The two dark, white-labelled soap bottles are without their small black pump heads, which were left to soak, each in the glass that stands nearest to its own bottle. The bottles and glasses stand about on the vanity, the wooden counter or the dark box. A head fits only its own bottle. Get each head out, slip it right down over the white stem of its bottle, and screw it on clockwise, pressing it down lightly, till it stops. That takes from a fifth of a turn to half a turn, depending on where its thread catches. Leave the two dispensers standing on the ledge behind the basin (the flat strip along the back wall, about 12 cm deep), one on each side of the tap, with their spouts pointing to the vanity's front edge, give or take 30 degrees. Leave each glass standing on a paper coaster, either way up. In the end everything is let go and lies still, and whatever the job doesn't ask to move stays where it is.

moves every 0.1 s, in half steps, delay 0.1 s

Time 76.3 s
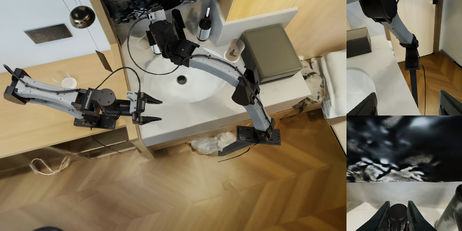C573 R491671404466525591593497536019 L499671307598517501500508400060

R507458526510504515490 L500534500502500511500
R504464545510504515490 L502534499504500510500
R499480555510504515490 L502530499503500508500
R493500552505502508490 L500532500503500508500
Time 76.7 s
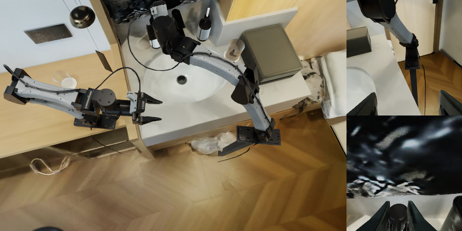C573 R491666408466518592594502534019 L499672307598518501500508400060

R489514542 L500530500503500508500
R486526523500498500490 L502532499503500508500
R489534509498496497490 L502532499501500509500
R491544501496496493490 L500532500501500509500
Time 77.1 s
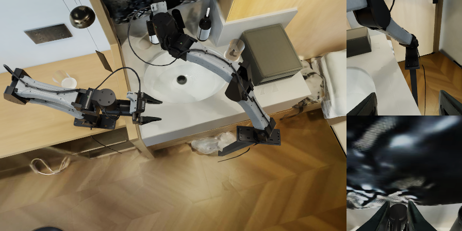C573 R491671415468518593595502532019 L499672307598518501500508400060

R493556500494496490490 L500530500503500508500
R494572499489496486490 L502532499503500508500
R494578499488496484490 L502532499503500508500
R496564498490496488531 L502532499503500508500
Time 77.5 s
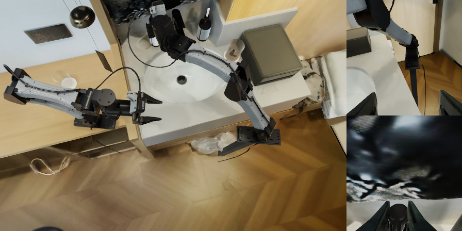C573 R490674416468520593594501533019 L499672307598518501500508400060

R496562498490496488531 L500532500503500508500
R496562498490496488520 L500532500503500508500
R496562498490496488500 L500526500503500508500
R497562499490498488500 L500522500502500506500
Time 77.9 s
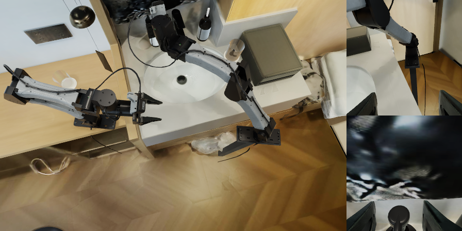C573 R490674416468520593594501533049 L499673307598518501500508400060

R497562499490498488500 L500522500502500506500
R510542494492498491500 L500522500502500506500
R520528487496498493500 L500522500502500506500
R529510460 L500522500502500506500
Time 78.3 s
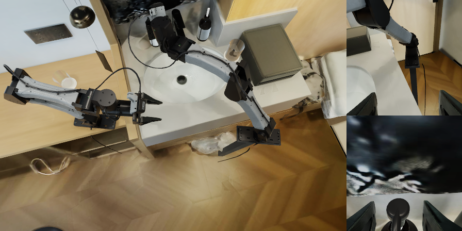C573 R490679415468523592594498533049 L499673307598518501500508400060

R535466435502498503500 L500522500502500506500
R530442439504498507500 L500518500
R529428430506500513500 L500512500
R527438415505500511500 L500508500
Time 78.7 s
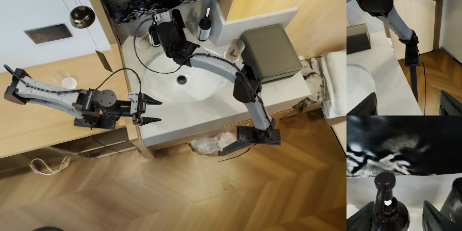C573 R495680411468524592594498534049 L499674307598520501500508400060

R526448417505502511500 L500506500
R523442428507504515500 L500504500
R522458456505504511500 L500504500
R518482477502506506500
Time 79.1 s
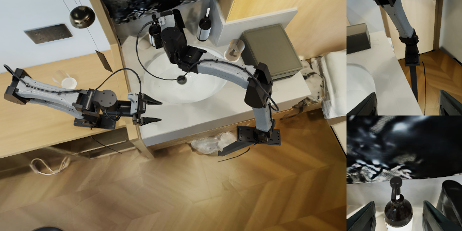C573 R498668399465516592594503535049 L498675307598520501500508400060

R513500487
R509510487
R506510487
R506508487
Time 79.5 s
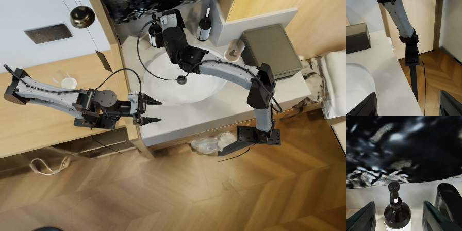C573 R499666399466515593594504533049 L498675307598520502500508400060

R505508485
R505508485
R505506485
R503506486
R503506486
R503506486
R503506486
R503506486
R503506486
R504502488
R504496491
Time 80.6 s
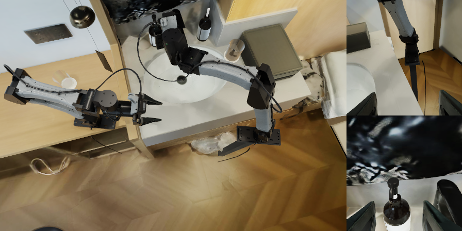C573 R499667398467516593594504533049 L499675307598520502500508400060

R504490495
R505492497
R504492495
R502494496
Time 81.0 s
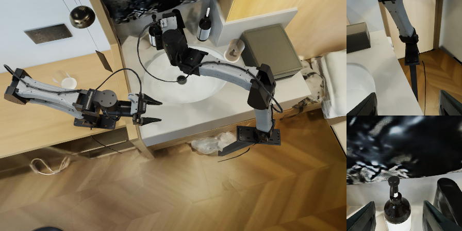C573 R499668397467516593594504533049 L499675307598520502500508400060

R503494498
R502494496
R502494496
R502494496
R530498507501506502500
R557502516501512502500
R605506528504522502500
R642510541505530504500
R672514548506536501500
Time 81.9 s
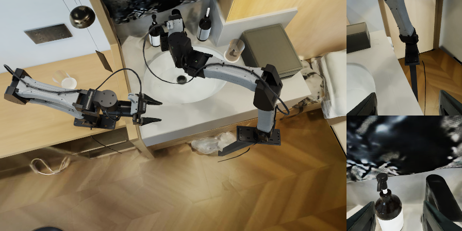C573 R508669397471514595596506528049 L499675307598520502500508400060

R680516545504538500500
R663530534503532493500
R651540530504528491500
R608544524499520487500
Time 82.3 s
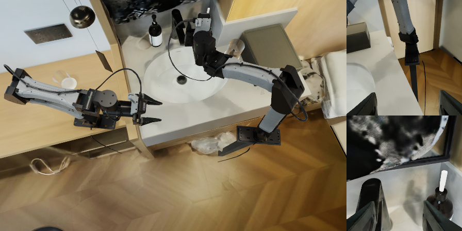C573 R536671403489510599599508510049 L499675307598520502500508400060

R571544519497514483500
R534526512497506488500
R519514507499502491500
R513504509500502493500
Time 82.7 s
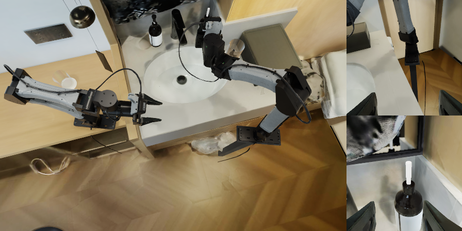C573 R547676405497511599600504503049 L499675307598520502500508400060

R511504507
R510504508
R510506508
R510504508
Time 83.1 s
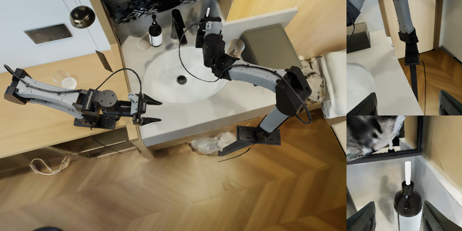C573 R547676405497510599600503503049 L499675307598520502500508400060

R510506508
R510504508
R510506508
R510506508
R510506508
R510506508
R510506508
R509506506
R505506504
R501504502
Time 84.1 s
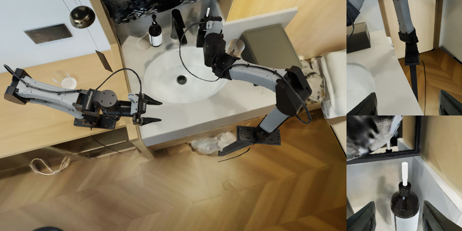C573 R548676405498510599600501502049 L499675307598520502500508400060

R501504502
R501504502
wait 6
R499512517503500501500
R500522533
R499542558503500498500
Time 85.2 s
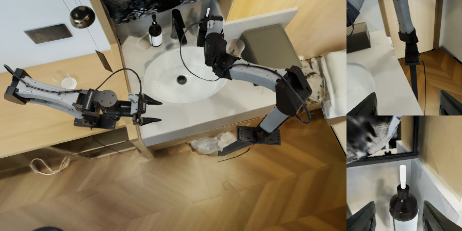C573 R549675406499508600600503501049 L499675307598520502500508400060

R492560569503500493500
R486554563503498493500
R483534556503496493500
R480510551506494498500
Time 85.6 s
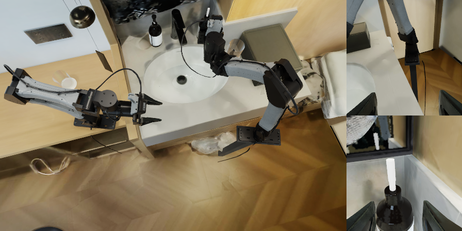C573 R552683415502506600600502497049 L499675307598520502500508400060

R479498546507496500500
R479500542506496501500
R479504534504496500500
R480502532504494500500
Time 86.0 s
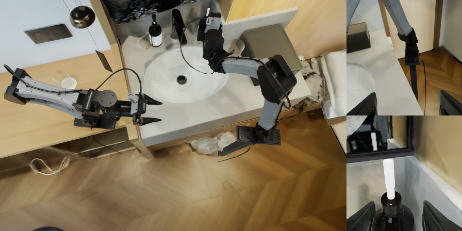C573 R552685421503503600600501497049 L499675307598520502500508400060

R481500526503494501500
R481498526504494502500
R481496526504496502500
R480500529
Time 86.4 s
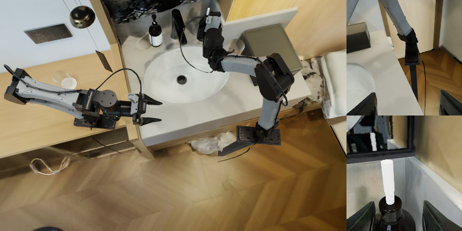C573 R552686424503502600600501497049 L499675307598520502500508400060

R481500526
R482500521
R482498516
R481498514
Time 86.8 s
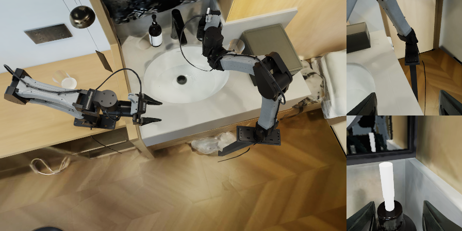C573 R552686425503502600600501497049 L499675307598520502500508400060

R482498513
R482498513
R482498513
R482498513
R482498513
R482498513
R482498513
R486500511
R492502505
R495500503
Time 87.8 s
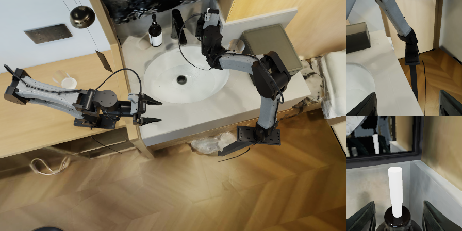C573 R550686427502501600600502498049 L499675307598520502500508400060

hold
hold
R498500501502500499460
R498502501502500499460
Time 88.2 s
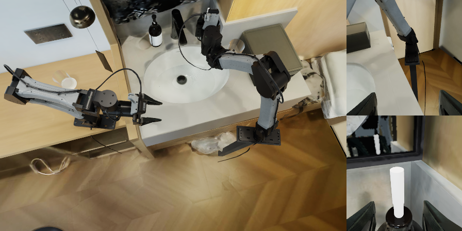C573 R550686427501501600600502499039 L499675307598520502500508400060

R498502501500500500471
R498502501500500500474
R498502501500500500475
R498502501500500500475
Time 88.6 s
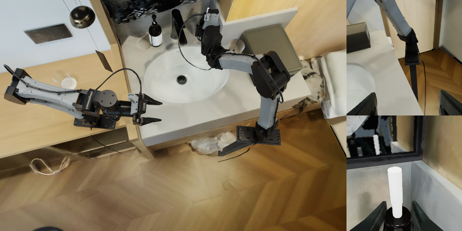C573 R550686427501500600600502499026 L499675307598520502500508400060

R499452498509500506490
R500404493518498514490
R494382471517494508490
R490362450514490503490
R487356409513486499490
R484350373516482499490
R483386345513482501490
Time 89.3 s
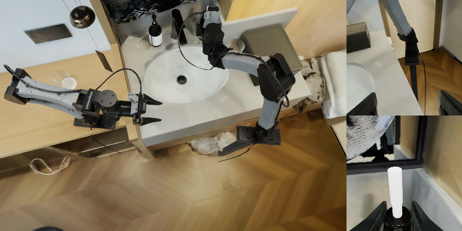C573 R548678422497502600600497503026 L499675307598520502500508400060

R489434339504486500490
R491474347501486502490
R493486351500488504490
R487478355503480508490
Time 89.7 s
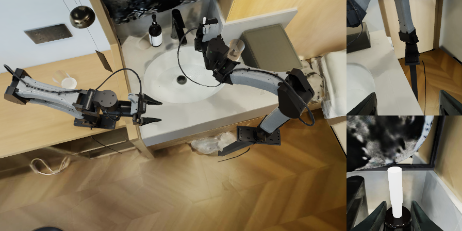C573 R542671401485501599599494515026 L499675307598520502500508400060

R479466357505474511490
R473458359506464513490
R467460362505460511490
R468466359505454511490
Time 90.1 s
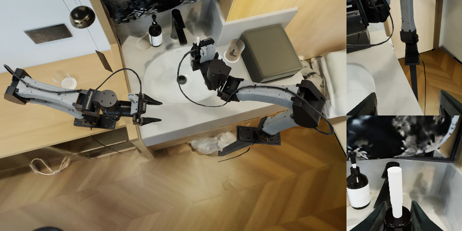C573 R534671376466502594594493534026 L499675307598520502500508400060

R466470356505450511490
R471476353503446512490
R475478352502446515490
R483478353499444517490
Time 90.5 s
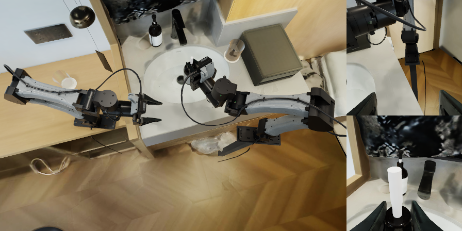C573 R526670354442500581581495558026 L499675307598520502500508400060

R484478351497444521490
R489486363493446519490
R494500374491448515490
R501518407492462510490
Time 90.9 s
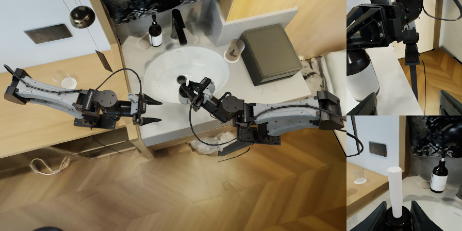C573 R521671332421499561561498579026 L498675307598520502500508400060

R504530436493472507490
R508530464493486504490
R511528479496492500490
R509516485497496502490
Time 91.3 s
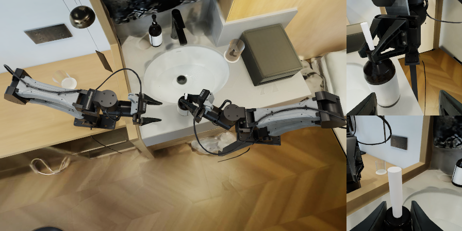C573 R520678323413502550550499587026 L498675307598520502500508400060

R509504487496496505490
R508494490495496508490
R508490490496498509490
R509490492496498509490
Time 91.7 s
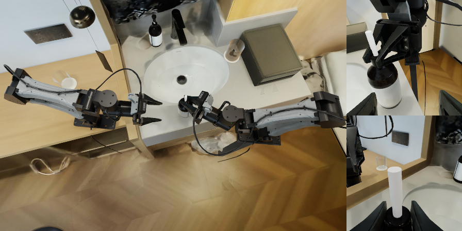C573 R520680323413504549549498587026 L498675307598520502500508400060

R509490492496498509490
R509492492497498507490
R509492492497498507490
R509492492497498507490
R509492492497498507490
R509492492497498507490
R509490492497498507490
